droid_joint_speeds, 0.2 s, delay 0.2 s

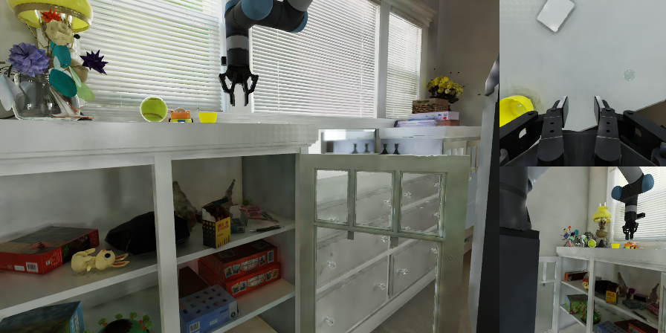R joints -205 -54 84 -119 -90 15, 679 -170 466, -1 0 -100, -64 -77 0, 32. Camera 120 539 349, 59 -80 -11, -81 -59 -2

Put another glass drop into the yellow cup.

[-0.08, 0.01, 0.01, -0.02, 0.00, -0.08, 0.62]
